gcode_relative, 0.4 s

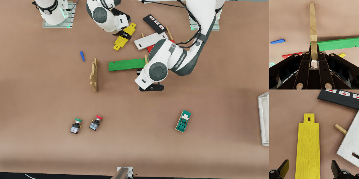R 172 -47 64, -37 22 -90, 52 85 -1, 89. L 458 105 121, -44 -3 -90, 4 -100 1, 11. Camera 891 38 1033, -34 -1 -94, -1 100 0

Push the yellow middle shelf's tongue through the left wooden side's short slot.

T1 G91 G1 X0.5 Y-0.2 Z0.2 A0.1 B0.1 C-0.2 S88.8
T2 G91 G1 X0.0 Y0.0 Z0.0 A0.0 B0.0 C0.0 S0.2
